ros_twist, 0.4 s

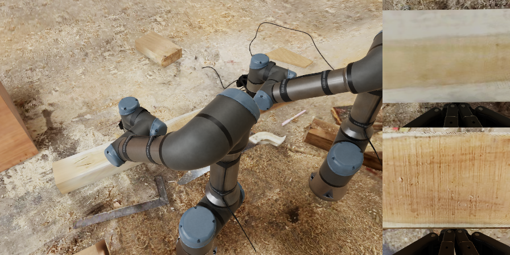R 440 -194 64, -4 -1 -100, 3 -100 0, 0. L 426 364 65, -4 0 -100, 3 -100 0, 0. Camera -339 482 1147, 58 -27 -77, -42 -91 0

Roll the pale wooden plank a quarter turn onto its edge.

right_twist: {linear: {x: 0.019, y: 0.001, z: 0.031}, angular: {x: 0.00, y: 0.24, z: 0.00}}
right_gripper: {position: 0.000}
left_twist: {linear: {x: 0.019, y: 0.000, z: 0.031}, angular: {x: -0.02, y: 0.22, z: 0.00}}
left_gripper: {position: 0.000}
